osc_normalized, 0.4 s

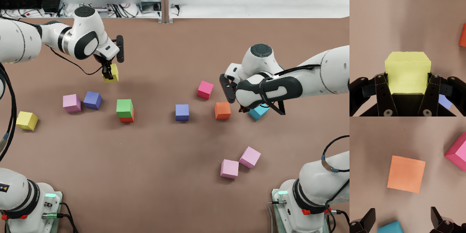R 394 -314 92, -2 0 -100, 97 26 -1, 88. L 550 260 109, -2 -3 -100, -100 -9 2, 58. Camera -147 -18 1094, 43 -2 -90, -2 -100 1

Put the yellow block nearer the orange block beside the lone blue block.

[0.010, -0.492, 0.023, 0.007, -0.002, 0.476, -0.99, -0.260, -0.658, 0.029, 0.007, -0.001, -0.035, 0.59]
